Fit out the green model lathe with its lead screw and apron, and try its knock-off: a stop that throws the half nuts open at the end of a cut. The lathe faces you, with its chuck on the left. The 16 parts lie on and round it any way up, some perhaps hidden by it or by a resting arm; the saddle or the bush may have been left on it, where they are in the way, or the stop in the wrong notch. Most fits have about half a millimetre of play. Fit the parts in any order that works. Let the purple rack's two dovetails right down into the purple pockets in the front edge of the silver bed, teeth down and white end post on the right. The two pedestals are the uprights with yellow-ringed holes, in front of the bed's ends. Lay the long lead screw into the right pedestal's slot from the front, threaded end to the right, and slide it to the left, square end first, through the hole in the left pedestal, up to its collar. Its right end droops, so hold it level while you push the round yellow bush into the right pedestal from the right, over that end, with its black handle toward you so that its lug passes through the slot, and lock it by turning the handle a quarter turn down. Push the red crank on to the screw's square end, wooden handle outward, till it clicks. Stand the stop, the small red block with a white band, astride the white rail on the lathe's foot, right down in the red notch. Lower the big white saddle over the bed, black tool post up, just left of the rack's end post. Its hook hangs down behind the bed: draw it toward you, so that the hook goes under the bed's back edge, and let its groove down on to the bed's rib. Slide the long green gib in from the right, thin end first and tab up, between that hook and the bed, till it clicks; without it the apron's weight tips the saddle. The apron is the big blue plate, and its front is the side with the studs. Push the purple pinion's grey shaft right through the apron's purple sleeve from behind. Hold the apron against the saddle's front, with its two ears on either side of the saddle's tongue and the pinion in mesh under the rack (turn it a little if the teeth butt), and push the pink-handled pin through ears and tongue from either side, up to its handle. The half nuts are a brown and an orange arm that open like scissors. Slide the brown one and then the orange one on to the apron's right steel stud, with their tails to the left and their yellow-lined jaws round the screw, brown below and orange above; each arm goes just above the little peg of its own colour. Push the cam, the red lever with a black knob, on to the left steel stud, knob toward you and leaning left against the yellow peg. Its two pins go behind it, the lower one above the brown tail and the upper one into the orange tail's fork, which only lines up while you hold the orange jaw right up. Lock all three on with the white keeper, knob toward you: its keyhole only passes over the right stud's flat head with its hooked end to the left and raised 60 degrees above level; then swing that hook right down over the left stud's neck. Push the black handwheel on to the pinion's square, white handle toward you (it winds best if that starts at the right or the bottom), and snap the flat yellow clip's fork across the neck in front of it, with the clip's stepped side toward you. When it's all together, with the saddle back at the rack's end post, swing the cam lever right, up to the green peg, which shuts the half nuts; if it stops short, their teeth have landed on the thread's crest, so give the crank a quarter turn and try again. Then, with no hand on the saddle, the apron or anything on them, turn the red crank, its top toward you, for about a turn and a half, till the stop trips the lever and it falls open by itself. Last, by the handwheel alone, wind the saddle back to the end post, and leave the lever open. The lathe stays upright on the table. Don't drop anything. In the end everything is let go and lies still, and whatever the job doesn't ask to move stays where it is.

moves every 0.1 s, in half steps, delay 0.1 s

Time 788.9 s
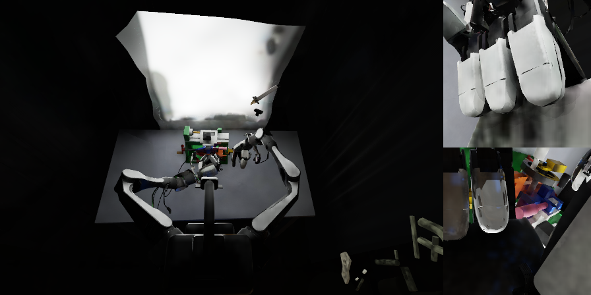C560 R532794393440521423535420451089 L493786403523564573596472494028

L492478495
hold
hold
hold
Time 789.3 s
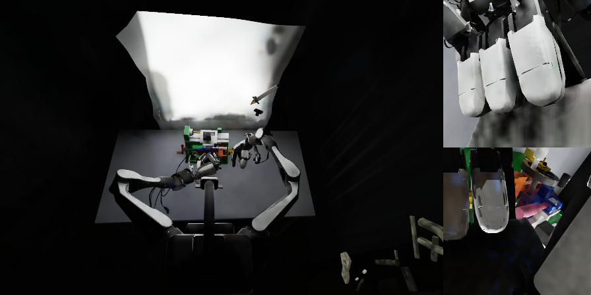C560 R532794393440521423535420451089 L492783403523563574596471494028

hold
hold
hold
hold
